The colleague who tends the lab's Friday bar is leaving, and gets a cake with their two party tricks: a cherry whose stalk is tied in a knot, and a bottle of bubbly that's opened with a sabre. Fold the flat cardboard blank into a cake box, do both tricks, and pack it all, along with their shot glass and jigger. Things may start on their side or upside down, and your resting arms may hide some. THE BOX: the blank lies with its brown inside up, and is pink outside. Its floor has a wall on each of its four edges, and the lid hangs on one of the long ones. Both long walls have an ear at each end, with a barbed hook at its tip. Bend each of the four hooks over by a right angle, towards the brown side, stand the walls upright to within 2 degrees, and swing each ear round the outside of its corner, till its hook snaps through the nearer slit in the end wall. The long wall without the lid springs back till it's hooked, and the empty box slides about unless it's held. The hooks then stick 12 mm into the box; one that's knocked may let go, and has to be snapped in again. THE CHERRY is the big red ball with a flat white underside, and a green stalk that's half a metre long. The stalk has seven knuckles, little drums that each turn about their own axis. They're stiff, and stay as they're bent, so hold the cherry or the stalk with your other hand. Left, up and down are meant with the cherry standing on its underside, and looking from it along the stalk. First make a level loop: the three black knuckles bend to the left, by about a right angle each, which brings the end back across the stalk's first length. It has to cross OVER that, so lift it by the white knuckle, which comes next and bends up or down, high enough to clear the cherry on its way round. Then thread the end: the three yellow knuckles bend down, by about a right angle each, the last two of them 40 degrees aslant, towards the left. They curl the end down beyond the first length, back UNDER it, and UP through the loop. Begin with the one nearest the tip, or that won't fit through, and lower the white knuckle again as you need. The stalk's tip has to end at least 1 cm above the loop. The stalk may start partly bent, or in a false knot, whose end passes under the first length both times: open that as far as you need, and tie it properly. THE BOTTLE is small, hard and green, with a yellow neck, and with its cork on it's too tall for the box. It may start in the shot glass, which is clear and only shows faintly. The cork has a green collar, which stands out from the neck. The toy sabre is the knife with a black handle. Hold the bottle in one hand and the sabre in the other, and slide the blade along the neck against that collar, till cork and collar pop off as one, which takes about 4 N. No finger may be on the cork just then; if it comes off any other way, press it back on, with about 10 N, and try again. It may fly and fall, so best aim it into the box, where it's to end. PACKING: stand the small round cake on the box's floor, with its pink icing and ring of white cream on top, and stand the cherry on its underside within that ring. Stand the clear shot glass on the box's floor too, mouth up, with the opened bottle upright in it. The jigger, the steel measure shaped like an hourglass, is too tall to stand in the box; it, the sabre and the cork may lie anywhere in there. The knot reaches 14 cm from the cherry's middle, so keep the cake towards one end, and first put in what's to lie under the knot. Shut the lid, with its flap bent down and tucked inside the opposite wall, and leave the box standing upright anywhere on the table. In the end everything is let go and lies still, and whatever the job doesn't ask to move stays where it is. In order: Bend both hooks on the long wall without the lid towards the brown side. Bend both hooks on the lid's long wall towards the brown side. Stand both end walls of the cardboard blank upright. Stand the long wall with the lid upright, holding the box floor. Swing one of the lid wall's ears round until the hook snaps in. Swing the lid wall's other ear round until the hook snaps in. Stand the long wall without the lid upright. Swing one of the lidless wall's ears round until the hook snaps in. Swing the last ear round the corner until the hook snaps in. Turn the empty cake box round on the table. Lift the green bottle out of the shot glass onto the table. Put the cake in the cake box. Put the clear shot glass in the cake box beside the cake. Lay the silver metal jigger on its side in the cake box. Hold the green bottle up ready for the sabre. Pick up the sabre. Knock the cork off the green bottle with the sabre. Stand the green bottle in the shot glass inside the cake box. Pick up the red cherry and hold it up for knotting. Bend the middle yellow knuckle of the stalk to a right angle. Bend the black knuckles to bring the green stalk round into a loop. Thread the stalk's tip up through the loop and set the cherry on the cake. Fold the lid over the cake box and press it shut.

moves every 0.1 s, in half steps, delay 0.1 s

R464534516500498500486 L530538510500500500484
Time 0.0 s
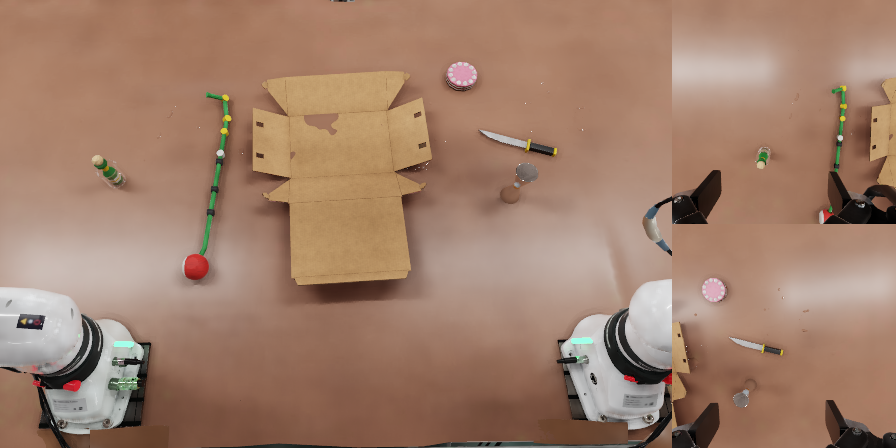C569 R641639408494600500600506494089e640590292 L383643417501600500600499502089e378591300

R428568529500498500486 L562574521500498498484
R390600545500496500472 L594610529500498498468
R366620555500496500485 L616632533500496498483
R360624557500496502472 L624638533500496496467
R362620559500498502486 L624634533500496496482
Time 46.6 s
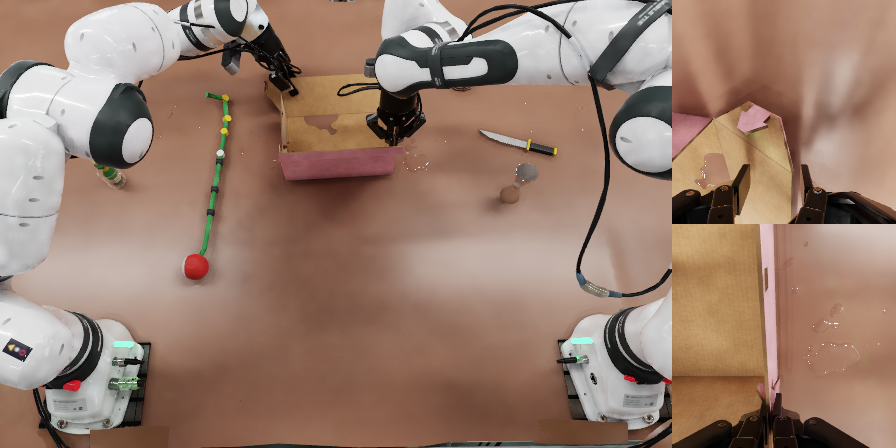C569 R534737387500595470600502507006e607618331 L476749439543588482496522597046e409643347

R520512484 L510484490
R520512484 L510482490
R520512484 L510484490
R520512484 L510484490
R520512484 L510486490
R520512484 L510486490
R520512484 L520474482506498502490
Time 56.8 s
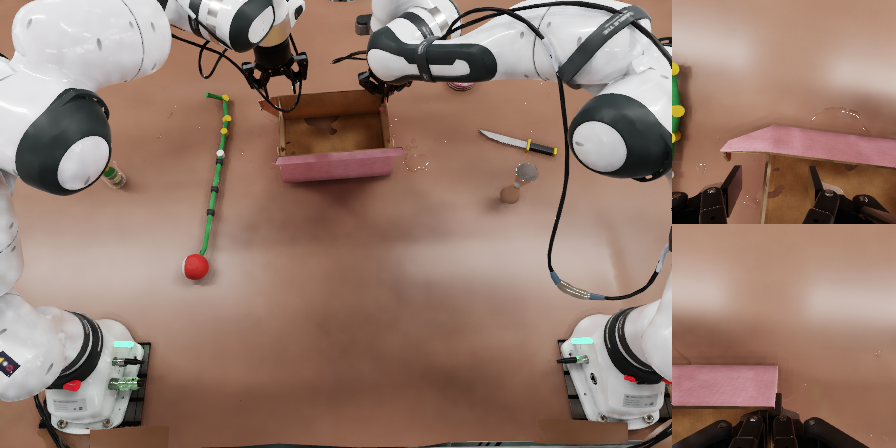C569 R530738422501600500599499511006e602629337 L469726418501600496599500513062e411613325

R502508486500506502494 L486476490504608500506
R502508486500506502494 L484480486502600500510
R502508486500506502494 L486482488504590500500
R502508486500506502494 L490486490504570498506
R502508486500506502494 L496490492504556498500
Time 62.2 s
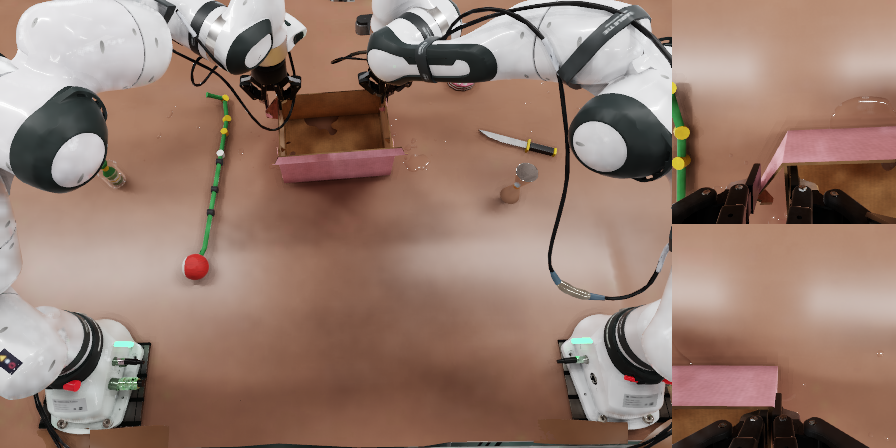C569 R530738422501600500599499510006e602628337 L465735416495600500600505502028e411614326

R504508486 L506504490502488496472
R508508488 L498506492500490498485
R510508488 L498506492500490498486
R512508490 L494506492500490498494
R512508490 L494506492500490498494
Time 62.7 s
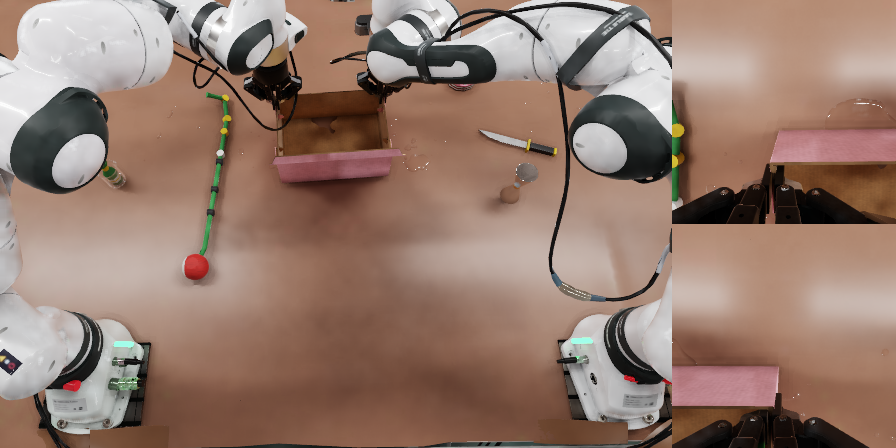C569 R529738422500600501600500509006e601628336 L466734416497600501600503503007e411613325

R512508490 L494506492500490498494
R512508490 L494506492500490498494
R512508490 L494506492500490498494
R512508490 L494506492500492500494
R514508490 L494504492
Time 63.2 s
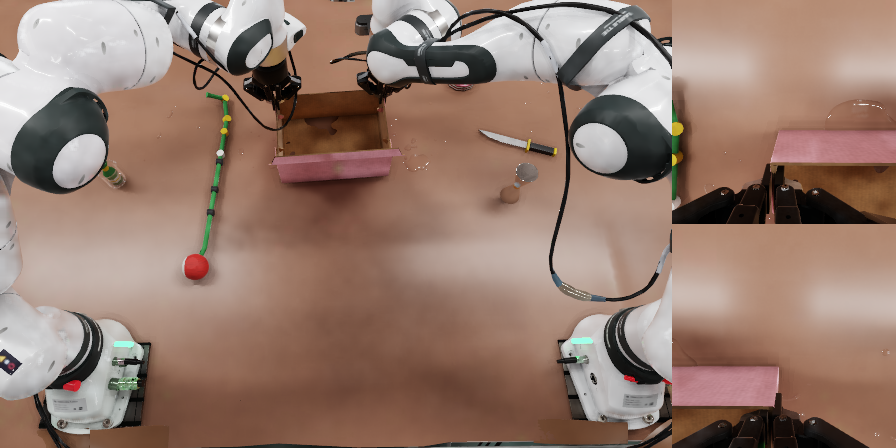C569 R529738422499600501600500509006e601628336 L466735416498600500600502506007e411613325

R514508490 L494504492
R514508490 L494504492
R514508490 L494504492
R514508490 L494504492
R514508490 L494504492
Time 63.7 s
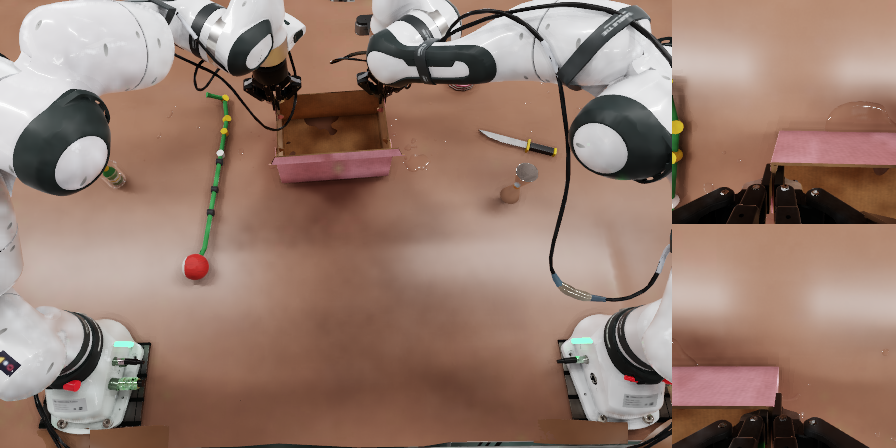C569 R529738422499600501600501509006e601628336 L466735416497600501600503507006e412613325

R514508490 L494504492
R514508490 L494504492
R514508490 L494504492
R514508490 L494492492500500500524
R514508490 L494480492500500500524
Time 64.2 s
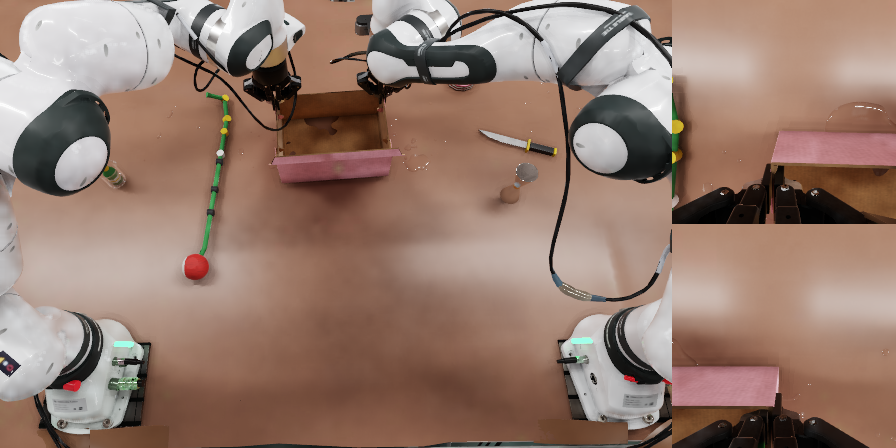C569 R529738422499600501600501509006e601628336 L466735416497600501600502507006e411613325

R514508490 L496458492500500500524
R514508490 L502436494500502500512
R514504490 L508418494
R514502490 L510410494
R514498490 L460424478500492500500
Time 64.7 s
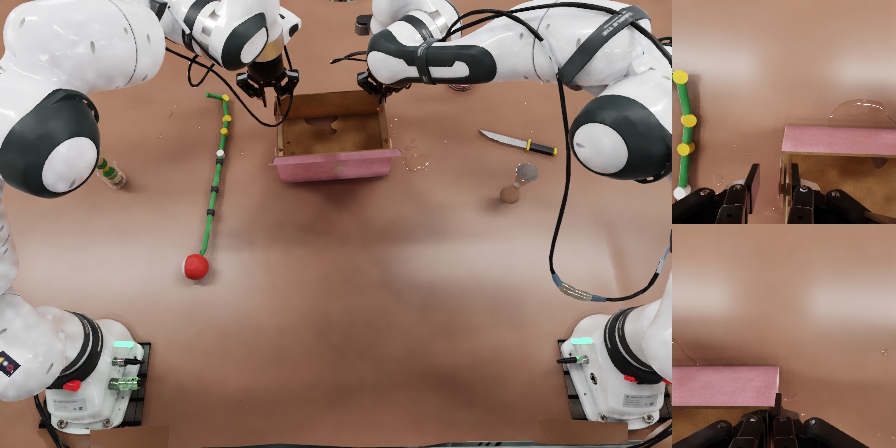C569 R529738422499600501600501509006e601628336 L464729415497600500600503508030e409610322

R512494490 L408442461500482500500
R506492484498490498494 L358454441502474500507
R500488478498480498494 L331456427502470500507
R492484470498466498494 L323450419504470498509
R484482464498454498494 L323442417504472498500
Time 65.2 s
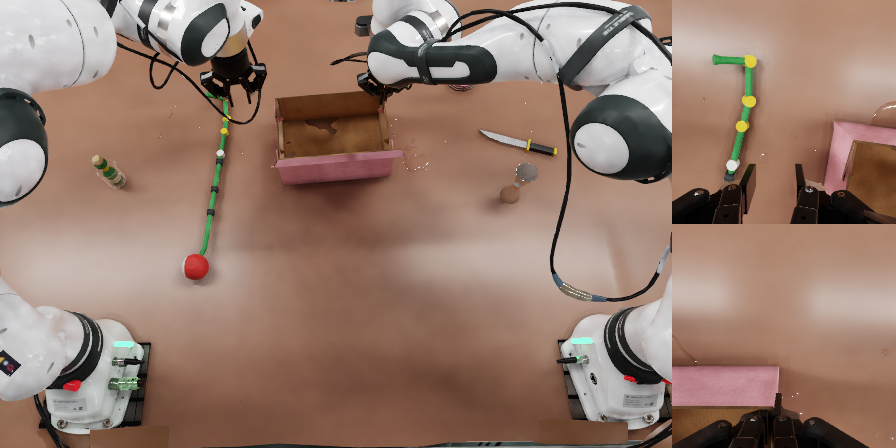C569 R529738421500600501599500512006e601627336 L444721408496600499597504523037e400600313

R476478458498444498494 L325440419506472498506
R472474456500436498494 L327438425508474500500
R470474454500426498494 L327442429508472500506
R468474452502420498494 L327444433510472500500
R466476452502414498494 L325452435510470502500
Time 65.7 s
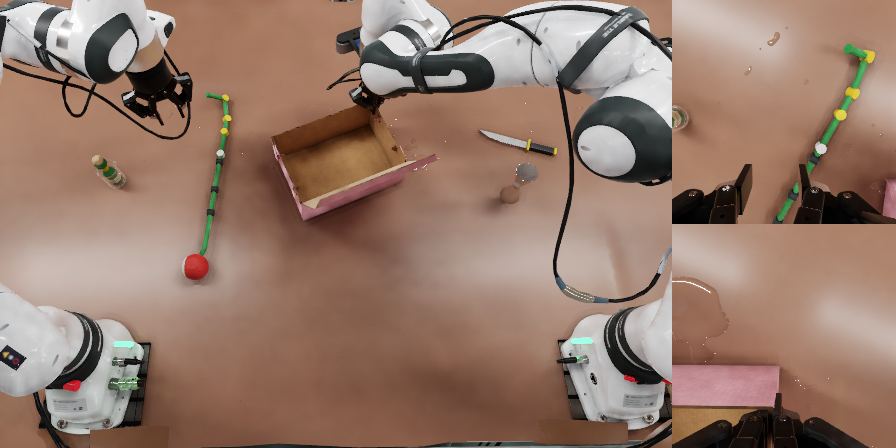C569 R523738413499600499589501546006e601626334 L410714393498600497590503543044e382590294

R466476452502410498494 L323456437510468502500
R466476452502408498494 L322472439510464504500
R466476452502406498494 L322486441510462504500
R466476454502406498494 L352524455510466504500
R468476456502406498494 L382554471510470506500
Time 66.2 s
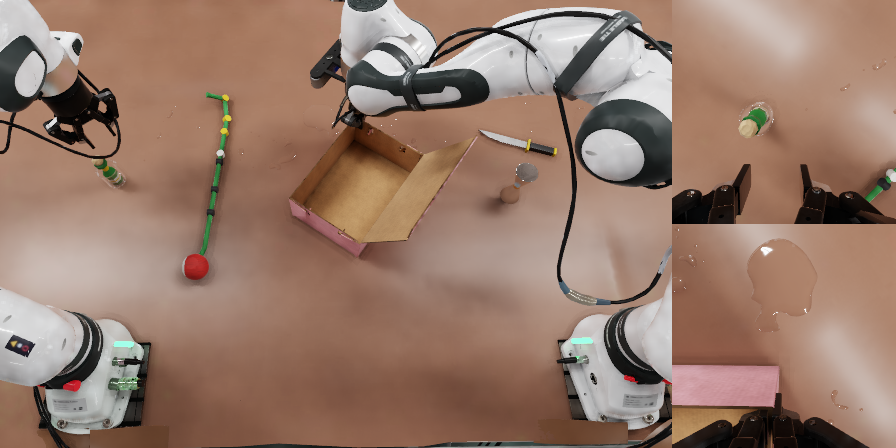C569 R513738402499600499545501589006e599626333 L374713377501600497575502566045e369588277

R468476456502406498494 L430544493508482506500
R468476458502406498494 L462522510506492508500
R468478458502406498494 L480498526506500510500
R466480458502408498494 L482486534506502510500
R466482460502408498494 L482484536506504510500
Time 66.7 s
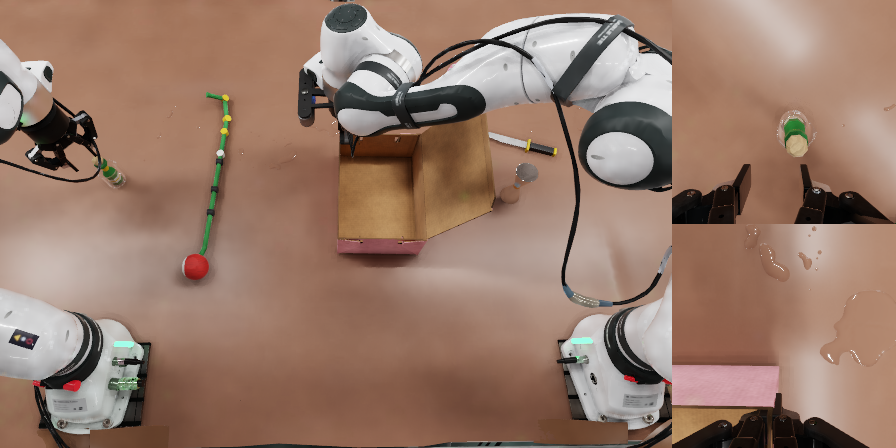C569 R505737392499600499488500599006e598625331 L368721372502600499569499573045e367588274

R464484460502408498494 L482484534504504510500
R462484462502408498494 L482484534504504510500
R460486462500408498494 L482484534504504510500
R458488464500406498494 L482484534504504510500
R458488466500406498494 L482484534504504510500
